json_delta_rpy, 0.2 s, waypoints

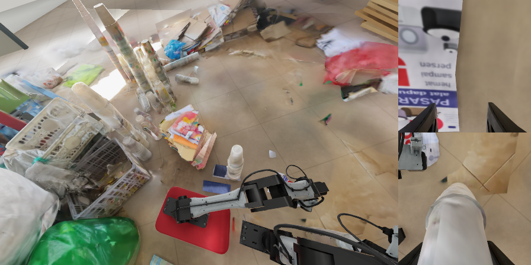R 63 -417 329, 26 -6 -96, -28 -96 -1, 48. L 207 -273 49, -5 4 -100, -98 19 5, 43. Camera 35 -1 964, 43 28 -86, 29 -94 -16

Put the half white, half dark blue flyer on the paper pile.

{"right": {"rotation": {"roll": 0.1, "pitch": -0.1, "yaw": 0.0}, "grip": 0.31}, "left": {"position": {"x": 1.7, "y": -8.6, "z": 5.1}, "rotation": {"roll": -0.9, "pitch": -1.8, "yaw": -1.4}, "grip": 0.43}}
